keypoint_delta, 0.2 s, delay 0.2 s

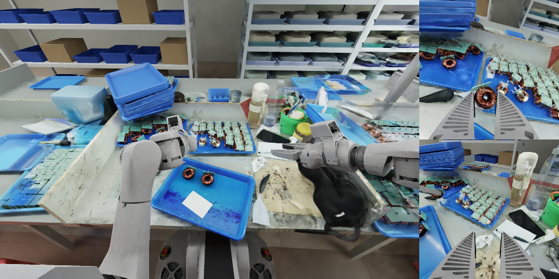R 266 447 456, -41 58 70, 86 0 51, 53. L -97 491 548, 1 63 78, 98 -17 13, 47. Base. Camera 580, 0 66 75, 100 0 0

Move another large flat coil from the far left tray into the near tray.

R500500500496500498504501503 L518500451477508490564492506 B500500500
